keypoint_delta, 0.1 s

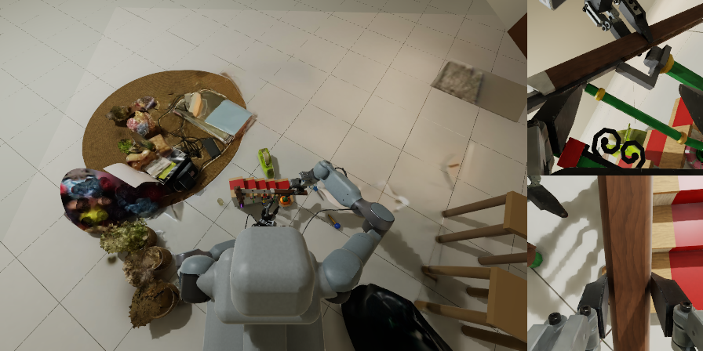R 182 1246 442, -49 87 -11, -19 1 98, 33. L 98 1247 369, 57 -8 82, 45 86 -23, 79. Camera 1453, 2 91 41, 100 -2 0

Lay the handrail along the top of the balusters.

R477486497492500531504499467 L500500500502504499498497501
